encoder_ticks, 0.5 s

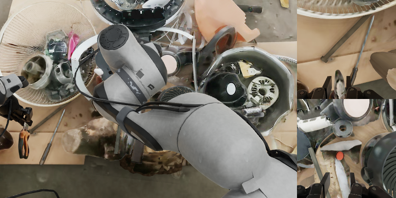R joints 28 26 9 -107 -12 127 61, 505 49 124, 0 -13 -99, -30 -95 13, 35. L joints 21 40 4 -125 -14 142 36, 390 473 -94, -29 -26 -92, 4 -97 26, 27. Camera 196 -17 1104, 27 3 -96, 11 -99 0
2370,2340,2155,835,1909,3491,2745,35,2292,2504,2091,631,1888,3658,2463,27

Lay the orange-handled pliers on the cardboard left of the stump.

2387,2394,2142,862,1873,3515,2782,36,2298,2559,2089,668,1889,3668,2473,0
